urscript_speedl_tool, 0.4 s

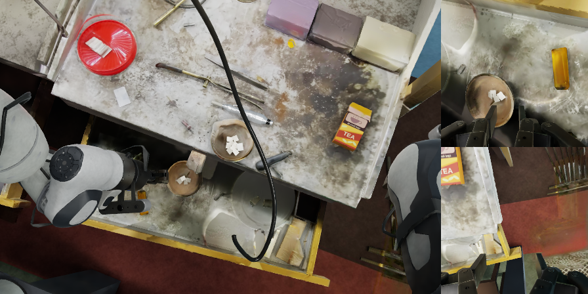R 367 817 76, -6 99 -12, 88 0 -48, 66. L -165 1083 160, 34 94 5, -94 35 -3, 32. Camera 968, 0 97 23, 100 0 0

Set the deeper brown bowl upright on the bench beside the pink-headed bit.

speedl(in_tool([0.000, 0.000, 0.000, 0.00, 0.00, 0.00]), a=5) # right
rq_move(65) # right
speedl(in_tool([0.001, 0.001, 0.006, 0.00, 0.00, 0.00]), a=5) # left
rq_move(163) # left
